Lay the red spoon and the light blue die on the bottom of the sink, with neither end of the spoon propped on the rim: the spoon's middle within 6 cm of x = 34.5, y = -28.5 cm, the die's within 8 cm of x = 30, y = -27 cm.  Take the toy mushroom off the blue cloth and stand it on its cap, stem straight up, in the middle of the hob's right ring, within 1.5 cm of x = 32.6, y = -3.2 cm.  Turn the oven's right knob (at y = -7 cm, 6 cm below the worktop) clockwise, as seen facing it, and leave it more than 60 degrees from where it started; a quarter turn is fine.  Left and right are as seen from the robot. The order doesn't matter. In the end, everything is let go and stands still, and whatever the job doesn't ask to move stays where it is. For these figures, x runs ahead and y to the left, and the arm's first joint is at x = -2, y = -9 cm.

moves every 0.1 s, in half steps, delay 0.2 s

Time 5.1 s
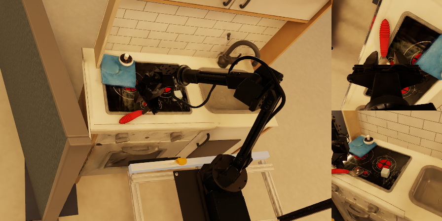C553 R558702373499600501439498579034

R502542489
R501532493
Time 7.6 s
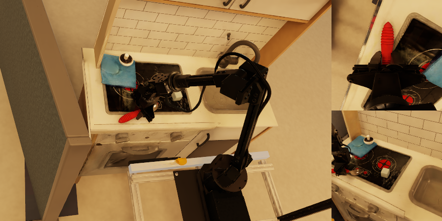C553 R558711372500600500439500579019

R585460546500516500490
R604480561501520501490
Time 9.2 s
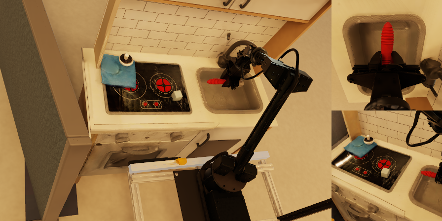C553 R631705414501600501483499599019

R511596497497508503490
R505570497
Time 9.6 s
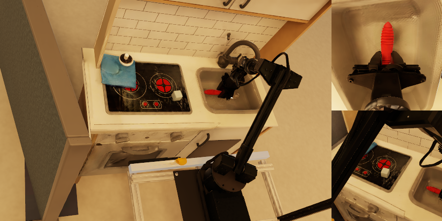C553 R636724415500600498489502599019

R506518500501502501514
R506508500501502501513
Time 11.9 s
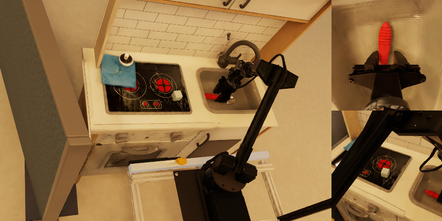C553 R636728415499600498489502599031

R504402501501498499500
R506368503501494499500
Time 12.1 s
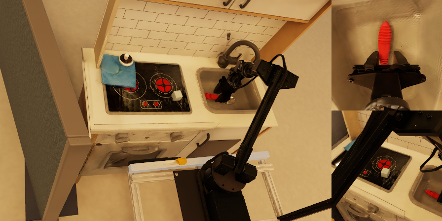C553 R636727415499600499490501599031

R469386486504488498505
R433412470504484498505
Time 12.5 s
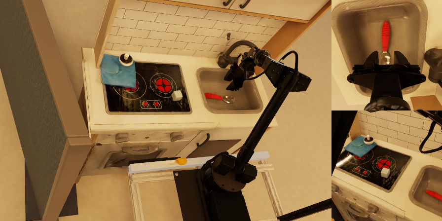C553 R634706414499600500488500599034

R369484445500478500506
R372484448503478500500
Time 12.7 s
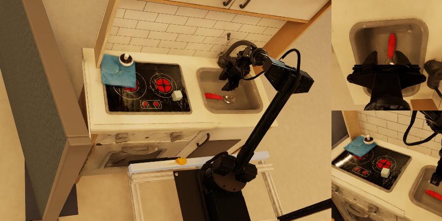C553 R624702408499600498484501599037

R374484449504480498505
R375484448503480500500
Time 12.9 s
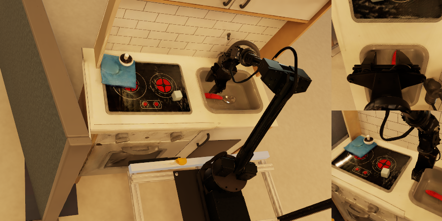C553 R612701403499600497478502597041

R407504463503482500500
R439522475503486500500
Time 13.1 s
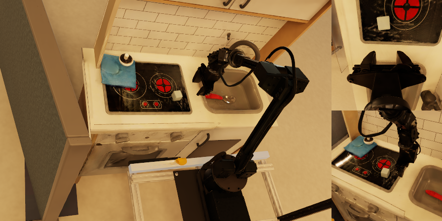C553 R600700397499600497474502596043

R472518486501492499500
R491508492
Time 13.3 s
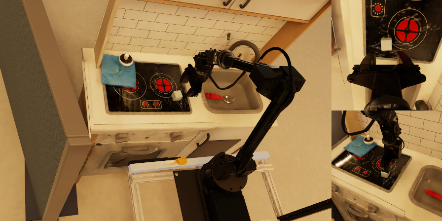C553 R591700395499600499469500595044

R498506496
R501504499
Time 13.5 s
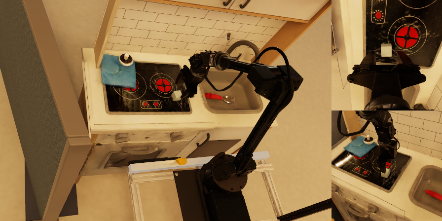C553 R589701394498600500467500595044

hold
R501504499
R500504497
R500504497
R499504499
R501504499
R500504497
R500506497
R499504499
R500522497
R500540497
R500542494
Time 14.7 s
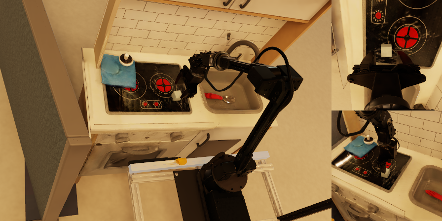C553 R589702394498600501467499595044

R501536493
R501528496
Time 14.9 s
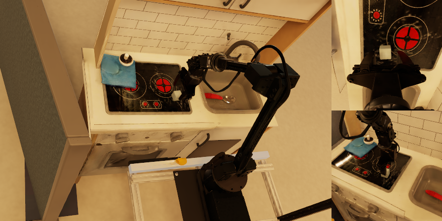C553 R589705394498600501467499595044

R500526494
R498516496500498500460
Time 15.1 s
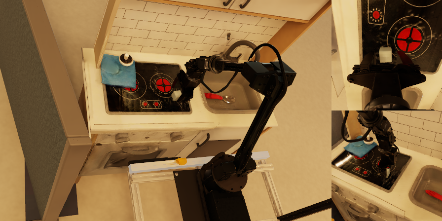C553 R589708394499600501467499595044

R498508496499498499460
R498504496500498500470
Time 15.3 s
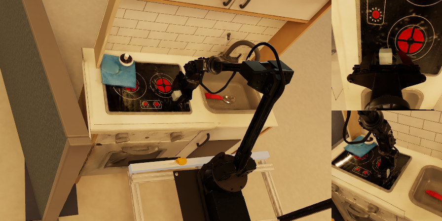C553 R589710394499600500467499595037

R498504496500496500476
R498504496500496500476
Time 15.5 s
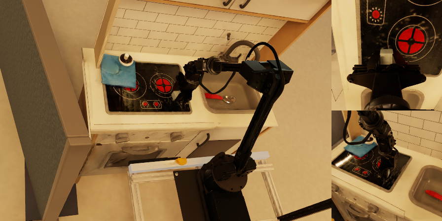C553 R589710394499600500467499595024

R498504496500498500476
R500504497
R498504496
R498502496
R498504496
R498504496
R498504496
R500504497
R500504497
R500502497
R498504496
R498504496
R499504499
R499504499
R498504496
R501484496499494499490
R503464497499488499490
R542458508500468500490
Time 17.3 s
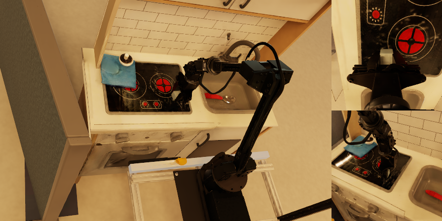C553 R589710394499600500467499594024

R579454522503448500490
R614470529500448500490
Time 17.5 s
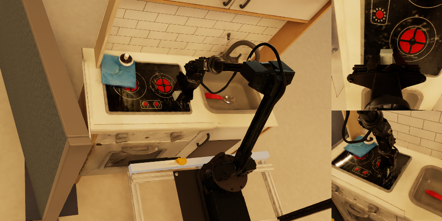C553 R589706394499600499452500588024

R629486532501446501490
R635494532501442501490
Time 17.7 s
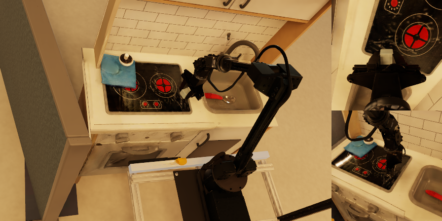C553 R597704395499600498438501579024

R636498528499436499490
R626522524499434499490
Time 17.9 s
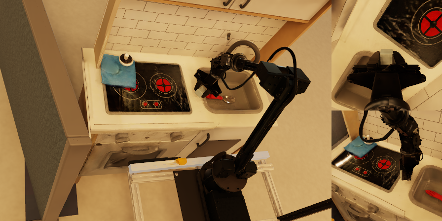C553 R609702399500600500420500561024

R613542520497432500490
R580582510497440500490
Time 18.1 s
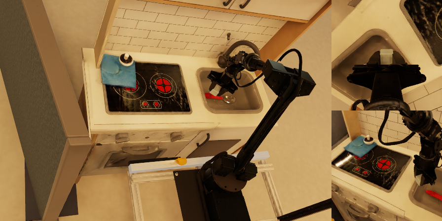C553 R622702403501600500407500537024

R550612504499450499490
R520604496497474500490
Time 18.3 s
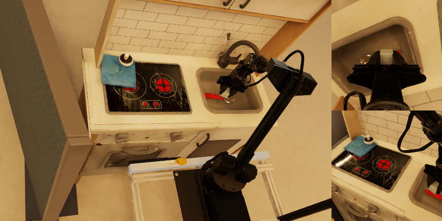C553 R633709406501600500400501506024

R504582496
R504550498
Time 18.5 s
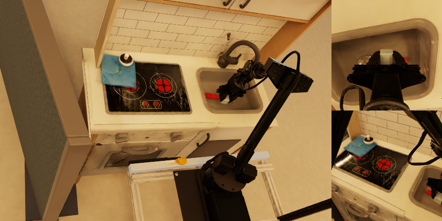C553 R635721406501600498400501493024

R503534500
R501518501500500500514
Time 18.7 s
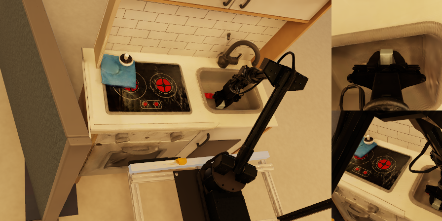C553 R635726405501600498400501493024

R504508501500500500511
R503504500500500500509
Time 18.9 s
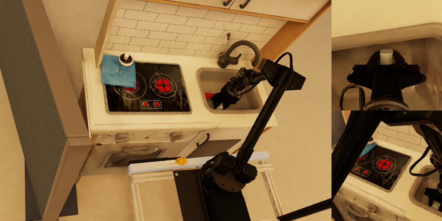C553 R635727405501600498400501493025

hold
hold
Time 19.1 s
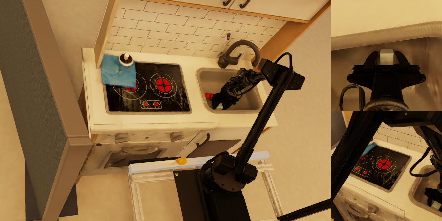C553 R635728406501600498400501493034

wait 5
R501470501
R500440500
R493402502503472500500
R486372506507444501500
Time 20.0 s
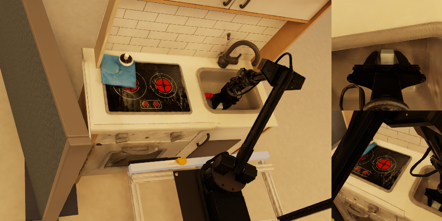C553 R635725406501600499400501494034

R463394505508430500500
R444420509508424500500
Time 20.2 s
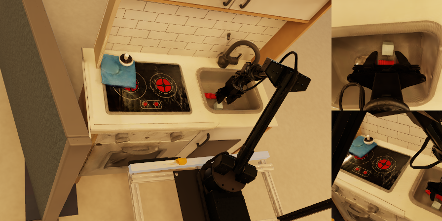C553 R635716407501600500402501479034

R422452503504422498500
R404468508505420497500
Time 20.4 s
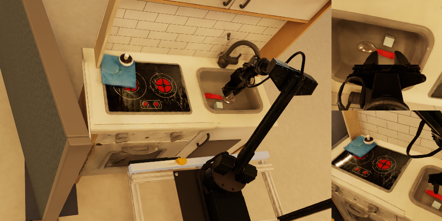C553 R633706408502600504410503456034

R401478508505418497500
R401484508507418495500
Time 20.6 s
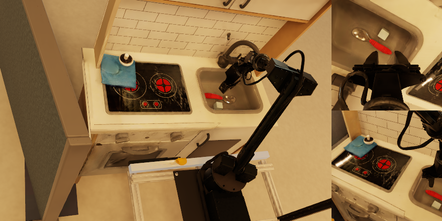C553 R626703408501600505426504433034

R404486505507418495500
R404486508510418495500
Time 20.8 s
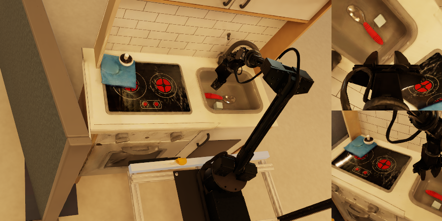C553 R617701409501600506449506414034

R407484508510418495500
R408486507509418492500
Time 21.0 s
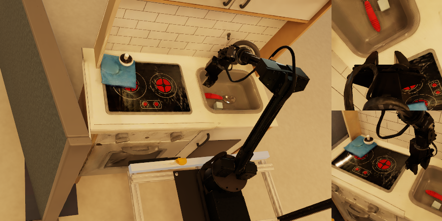C553 R608701410500600508476508403034

R407486508511418491500
R407486508511416491500
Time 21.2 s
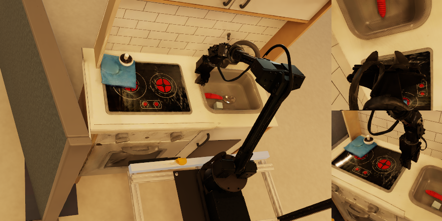C553 R599701409499600510504510401034

R406484510511416491500
R407488508511418488500
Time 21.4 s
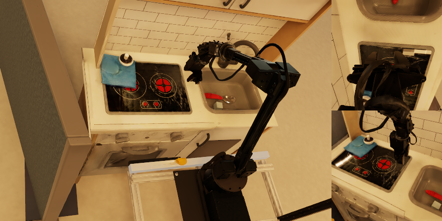C553 R591700410498599512533512406034

R404490505509418487500
R402494501508418485500
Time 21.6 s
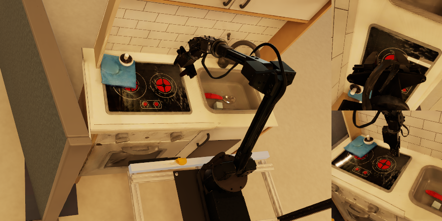C553 R582697411497599517559515421034

R397494504508418485500
R394494502508418483500
